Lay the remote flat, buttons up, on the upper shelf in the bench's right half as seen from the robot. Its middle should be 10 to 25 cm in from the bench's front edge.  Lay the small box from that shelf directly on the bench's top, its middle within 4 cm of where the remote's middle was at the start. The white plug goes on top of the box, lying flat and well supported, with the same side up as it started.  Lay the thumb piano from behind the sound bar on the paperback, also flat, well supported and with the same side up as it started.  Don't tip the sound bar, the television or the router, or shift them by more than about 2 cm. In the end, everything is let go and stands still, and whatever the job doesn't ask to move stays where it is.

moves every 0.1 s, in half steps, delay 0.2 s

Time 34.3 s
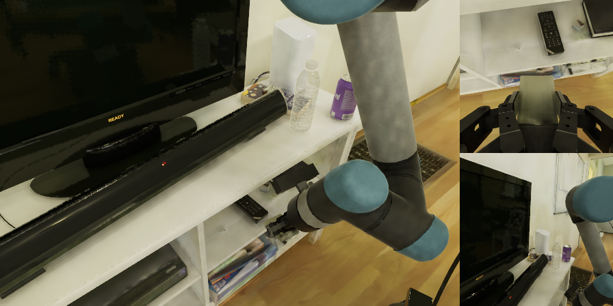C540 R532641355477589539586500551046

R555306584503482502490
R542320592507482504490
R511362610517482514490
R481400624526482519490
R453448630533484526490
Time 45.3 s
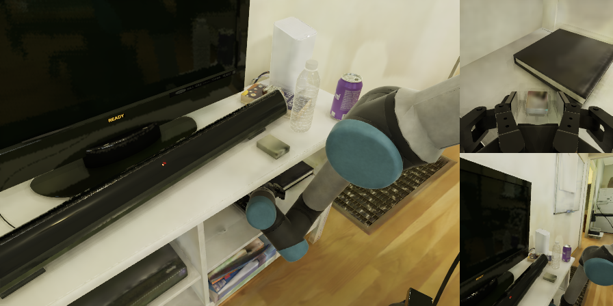C540 R529692429514553583599500483052

R501498506500500500486
R501496506500500500492
R499494504500502500471
R499492504500502500474
R497492505500502500476
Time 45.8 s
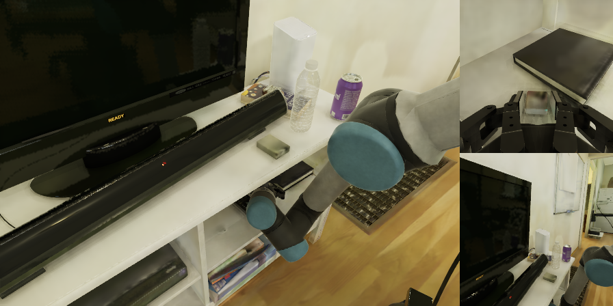C540 R530692429514553583599500483034

R497492505502500501477
R496492507502500501481
R494492506502500501481
R494494506502500501481
R497494505
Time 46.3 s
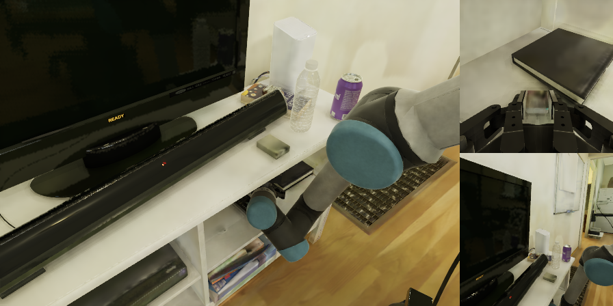C540 R530692429515553583599500483028

R497496505
R498496503
hold
hold
hold
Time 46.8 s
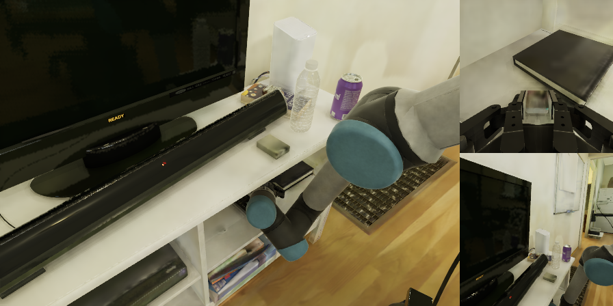C540 R529691429515553584599500483028

hold
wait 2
R499484483
R496464469
R503446430501490498490
R508434397503480499490
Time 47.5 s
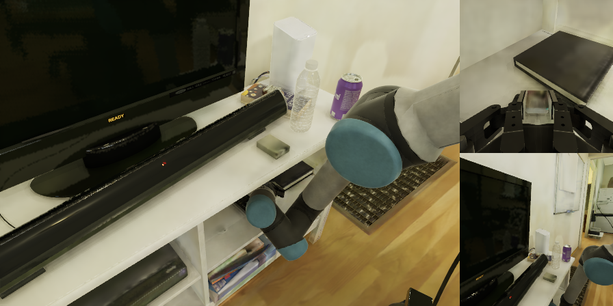C540 R529690429515553584598500483028

R521434358506466499490
R532436327510454499490
R541438309507446500490
R546436298503440499490
R547424304485442497490
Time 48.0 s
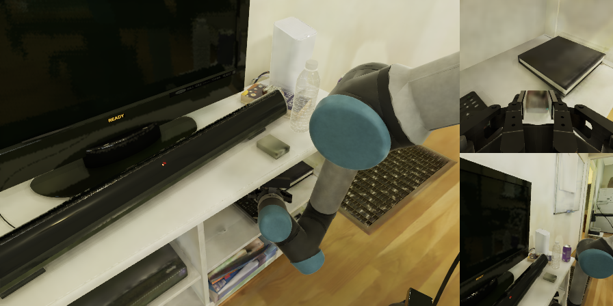C540 R531682414505551586600500494028

R548412314467444495490
R543398339447452489490
R540386363429460484490
R536364387423464478490
R532344404421468474490
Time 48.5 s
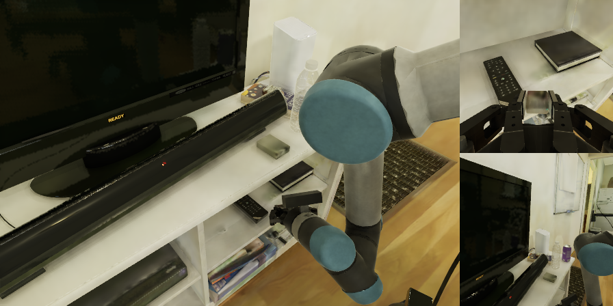C540 R538669384481562576597499525028

R527320427434466476490
R520302444447464479490
R514290461464460486490
R508282474478458490490
R500282488489456495490
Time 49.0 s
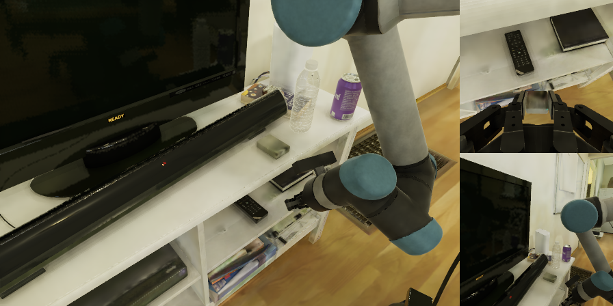C540 R542644373479586546591499542028

R495282497496456499490
R482310520509460508490
R470338538521462516490
R452384566536468529490
R437424588546474540490
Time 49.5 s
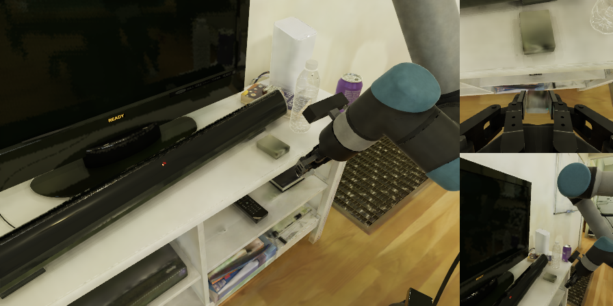C540 R541613373470587538579500561028

R433456595550480545490
R433478595549484546490
R442496581543488540490
R451508571536490536490
R462524554527492528490
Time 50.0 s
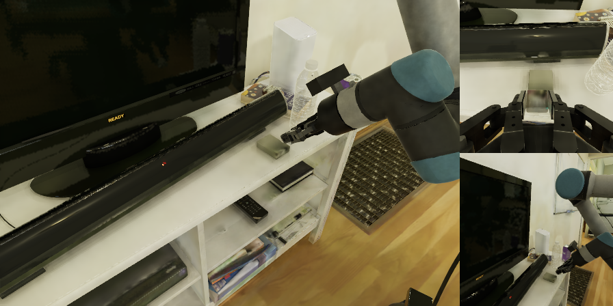C540 R531603387448568552571500570028

R471536541520494520490
R481542526513496513490
R487544516507498507490
R493540507
R495536504
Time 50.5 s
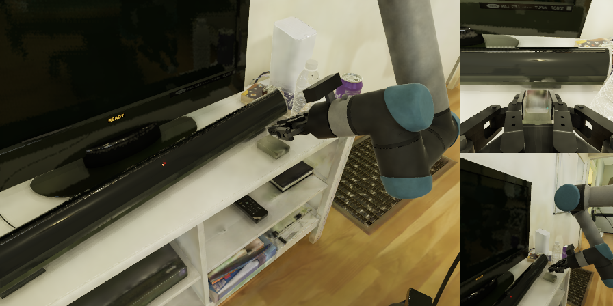C540 R526606394439554558569500572028

R497532501
R498528499
R499522497
R501518496
R501514496
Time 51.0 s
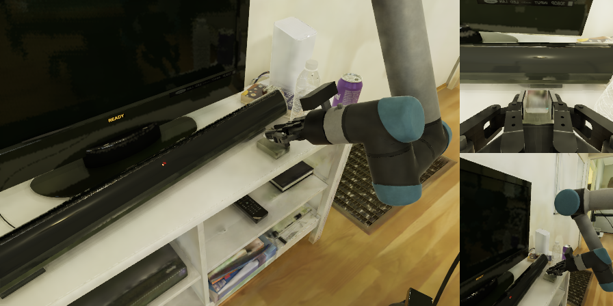C540 R525610395438552559569500572028

R502512494
R502510494
R501506496
R502504497
hold
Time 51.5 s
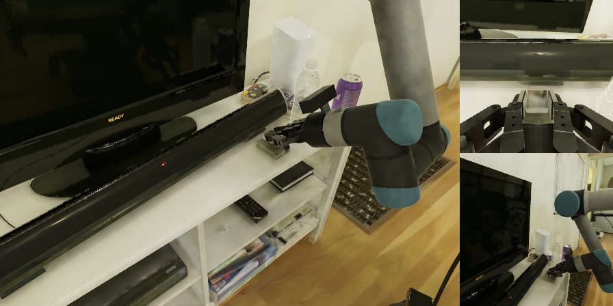C540 R525611395439553558569500572028

hold
hold
hold
R499496502500500500519
R499496502500500500519
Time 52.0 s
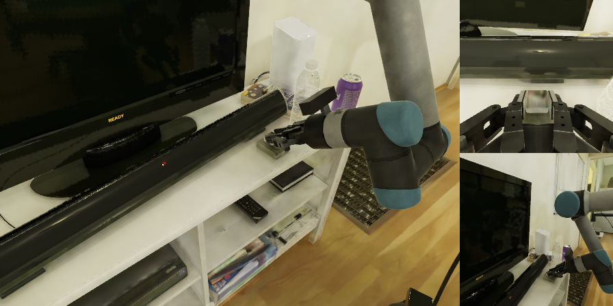C540 R525612395439553558569500573028

R499496502500500500519
R499496502500500500519
R505480496497500498519
R512464489494500494500
R530446472487500484500
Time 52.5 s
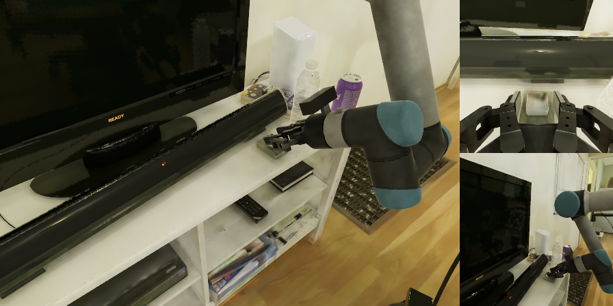C540 R525612395439553558569500573047

R547430457478500476500
R561430444469500467500
R571432436463500461500
R566444440465500463500
R558454447470500466500
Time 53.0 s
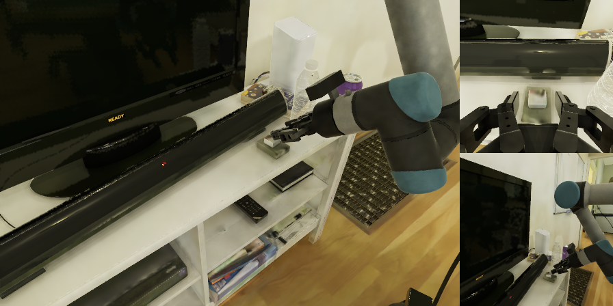C540 R531603389445565552569500573048

R541468463479500477500
R527480477488500485500
R515490488494500491500
R509494494
R504498498
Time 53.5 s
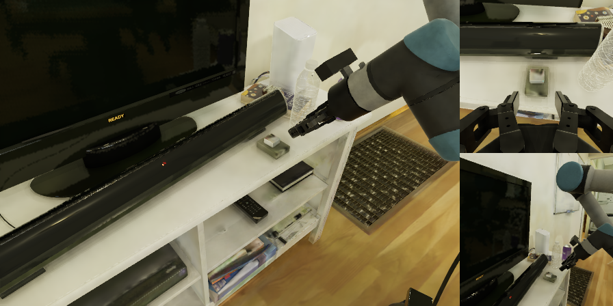C540 R538598383455578543569500573048

hold
hold
hold
hold
hold
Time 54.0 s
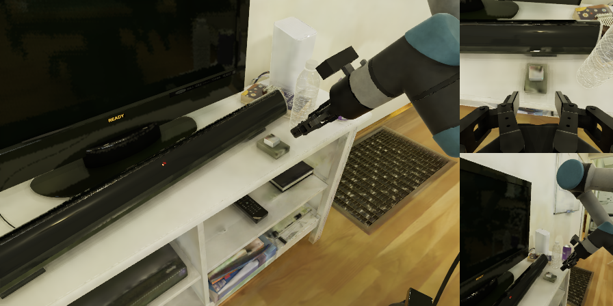C540 R538597383456579542569500573048

hold
hold
hold
hold
hold
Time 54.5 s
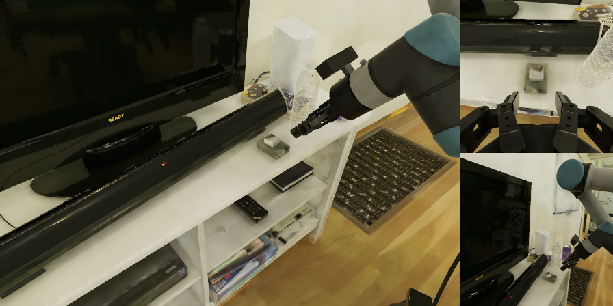C540 R538597382456579542569500573048

hold
hold
hold
hold
hold
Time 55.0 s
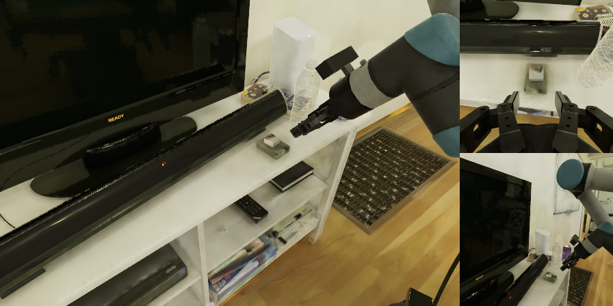C540 R538597383456579542569500573048

done
